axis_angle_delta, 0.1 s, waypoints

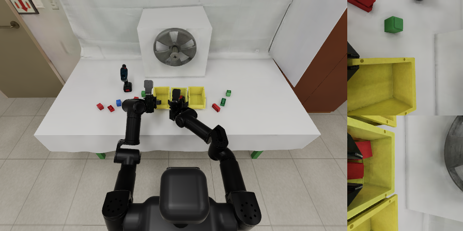R 763 -26 56, 93 -18 -30, -18 -98 3, 36. L 721 158 71, 77 1 -64, 1 -100 0, 10. Camera -94 18 923, 62 0 -78, -1 -100 -1

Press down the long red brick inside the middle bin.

right position: -0.4 -0.2 0.2; rotation: 0.17 0.87 0.46 3.3; gripper: 2.2
left position: 0.0 0.0 0.1; rotation: 0.12 -0.97 0.20 0.1; gripper: 0.0
